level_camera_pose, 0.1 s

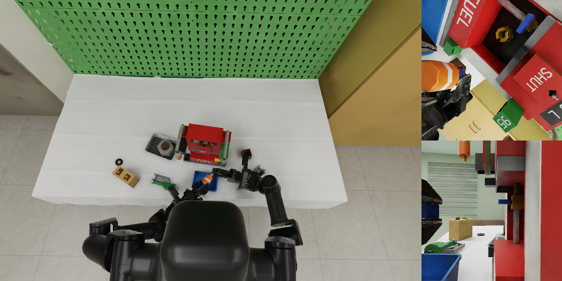R 39 1111 326, -97 0 24, 0 100 1, 16. L -15 1115 259, 67 9 73, 57 -69 -44, 55. Camera 1249, 2 91 42, 100 -2 0
R510778332403500524500600501016 L496779315567509573557431456055

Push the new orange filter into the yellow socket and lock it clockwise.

R510778332403500524500600501000 L497778315567509573557431456052
